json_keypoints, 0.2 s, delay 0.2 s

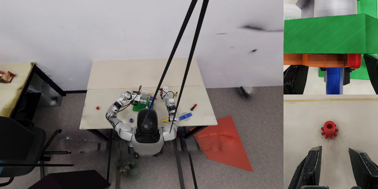R 424 -163 54, 69 4 -72, 5 -100 -1, 33. L 324 81 99, 8 -55 -83, -96 17 -20, 64. Camera -179 24 1119, 49 2 -87, 1 -100 -1
{"right": {"points": [340.7, -167.9, 140.5, 422.7, -136.4, 54.5, 425.3, -189.2, 54.0]}, "left": {"points": [314.6, 147.6, 198.3, 283.8, 88.1, 90.4, 364.3, 74.0, 107.4]}}

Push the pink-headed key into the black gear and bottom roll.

{"right": {"points": [355.1, -162.4, 138.0, 439.0, -132.0, 53.6, 441.5, -184.4, 53.5]}, "left": {"points": [314.7, 147.5, 198.3, 283.6, 88.1, 90.3, 364.3, 73.8, 107.4]}}
